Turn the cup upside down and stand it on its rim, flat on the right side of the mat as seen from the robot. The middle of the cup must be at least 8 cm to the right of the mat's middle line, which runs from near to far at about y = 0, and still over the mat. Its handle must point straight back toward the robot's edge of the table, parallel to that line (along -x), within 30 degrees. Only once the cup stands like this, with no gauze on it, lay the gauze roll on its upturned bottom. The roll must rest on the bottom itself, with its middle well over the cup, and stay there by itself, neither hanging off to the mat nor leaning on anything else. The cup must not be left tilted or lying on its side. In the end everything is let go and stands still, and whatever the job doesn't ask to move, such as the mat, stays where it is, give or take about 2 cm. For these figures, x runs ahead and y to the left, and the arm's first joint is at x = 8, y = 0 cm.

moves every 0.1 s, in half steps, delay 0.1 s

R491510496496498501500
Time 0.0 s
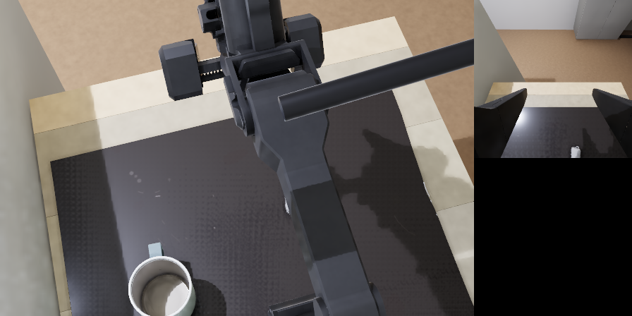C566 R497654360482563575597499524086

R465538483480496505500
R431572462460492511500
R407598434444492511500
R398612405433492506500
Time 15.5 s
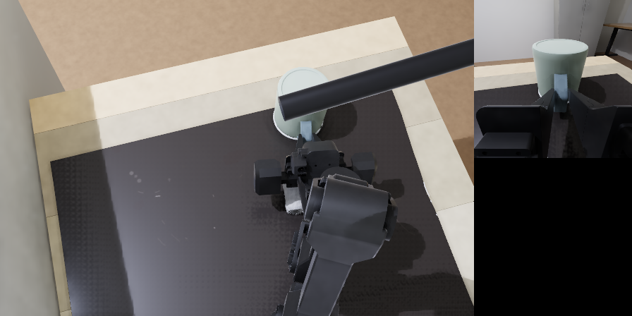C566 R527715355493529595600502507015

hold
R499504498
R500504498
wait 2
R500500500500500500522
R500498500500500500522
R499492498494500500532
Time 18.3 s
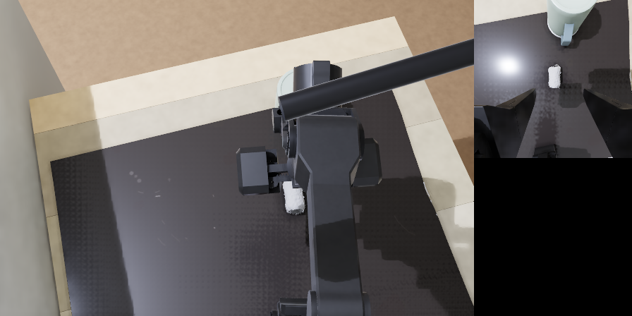C566 R523696330502597526600496506062

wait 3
R499512506
R500548518492500498500
R499590529486500499500
R500620525482500500500
R499628514479498501500
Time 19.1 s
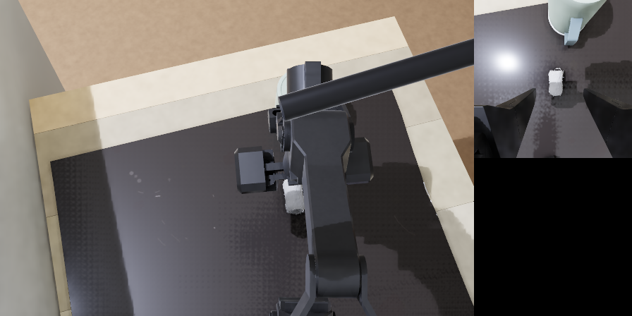C566 R522708334502598520600496507062

R500614500482498500500
R500576494488500499500
R499532496
R500506498
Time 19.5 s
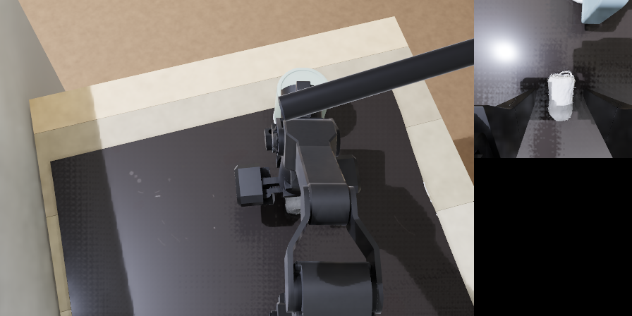C566 R522727334502600510600497508062

hold
hold
hold
R500500500500500500460
R500500500500500500460
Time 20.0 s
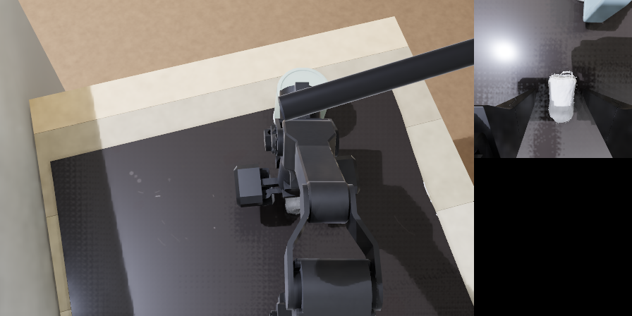C566 R522727334502600509600497508054

R500500500500500500466
R500500500500500500488
R500500500500500500491
R500500500500500500491
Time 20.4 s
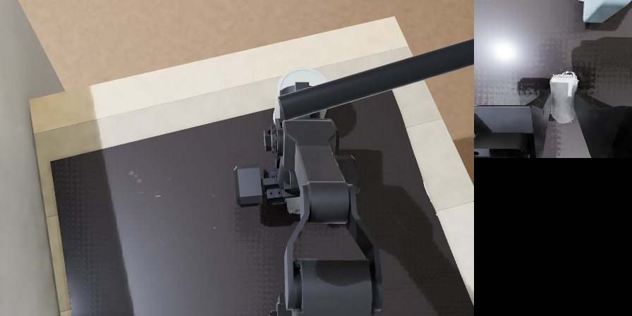C566 R522727334502600510600497508022

R500500500500500500491
R500480500
R500460500
R500424502
R500400500
R502388515
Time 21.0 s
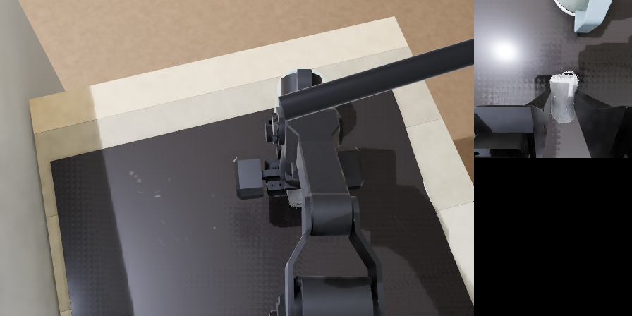C566 R522717334502600510600497508022

R503390528
R507408562
R509426587
R512436602
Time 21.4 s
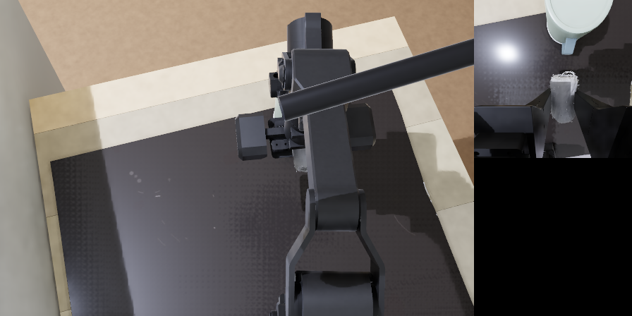C566 R523697343502600509600497507022

R513438598
R511448581
R508458566
R504478534
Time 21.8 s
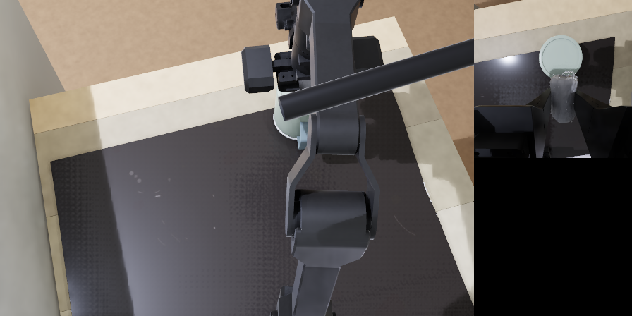C566 R525686362503600509600497507022

R502492509
hold
hold
R501522513
R505570538
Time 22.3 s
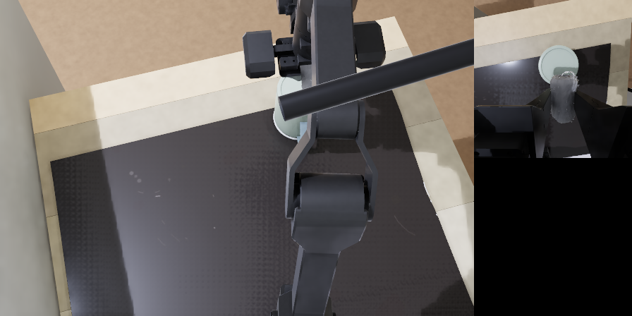C566 R526685365503600509600497507022

R506612551
R504600540
R502548517
R501510504
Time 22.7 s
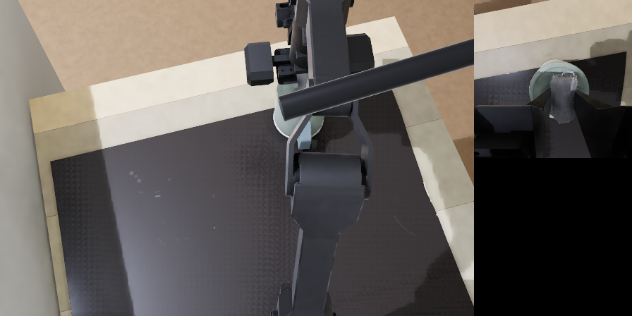C566 R526703372503600509600497507022

hold
hold
hold
R500500500500500500519
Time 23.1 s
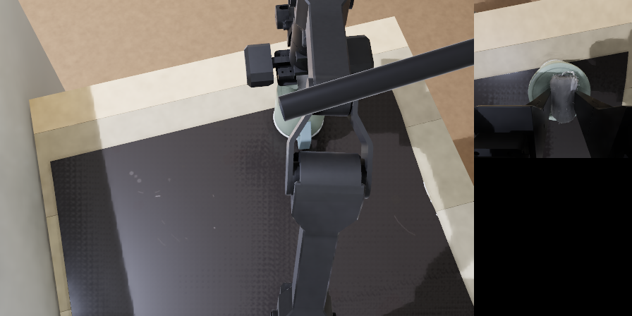C566 R526703372503600509600497507022

R500500500500500500519
R500496500500500500528
R500492500500500500513
R500476500500500500508
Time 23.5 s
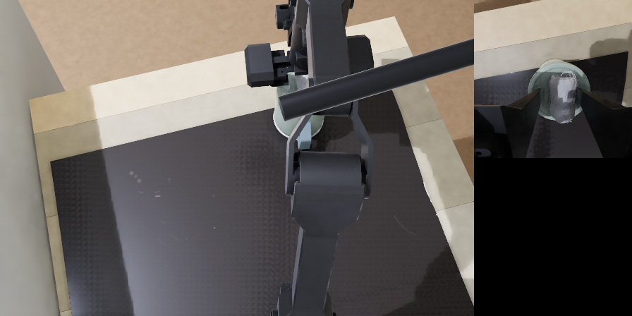C566 R526703372503600509600497507053

R500462500
R499438489
R498424477
R499428473
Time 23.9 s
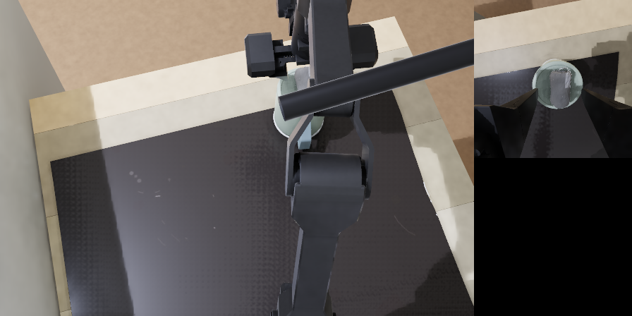C566 R526694371503600509600497507057

R497444470
R498470485
R499488496
hold
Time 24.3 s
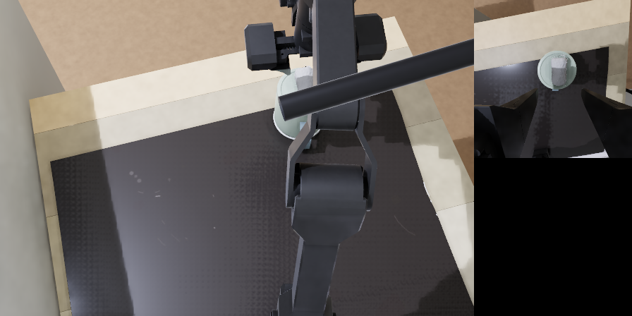C566 R526684367503600509600497507057

hold
hold
hold
hold
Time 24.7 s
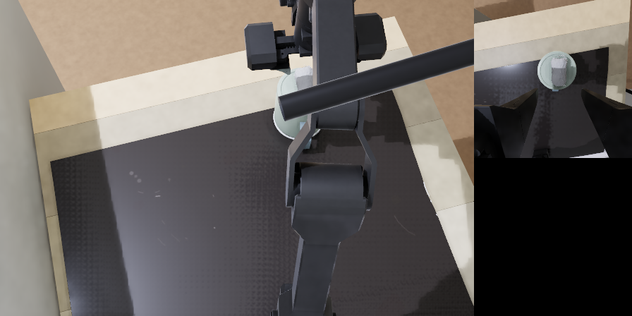C566 R526684367503600509600497507057

hold
hold
hold
hold
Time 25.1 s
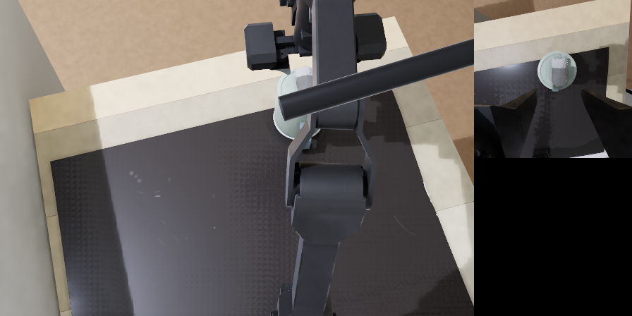C566 R526684367503600509600497507057

hold
hold
hold
hold
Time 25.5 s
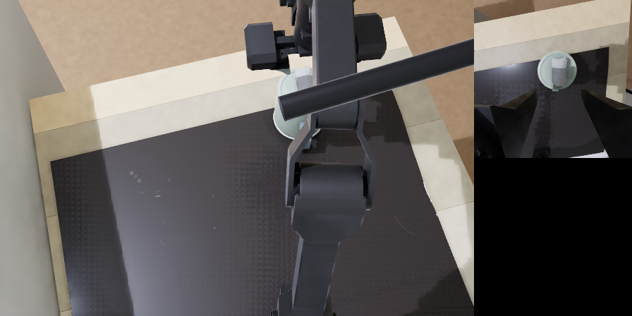C566 R526684367503600509600497507057

done
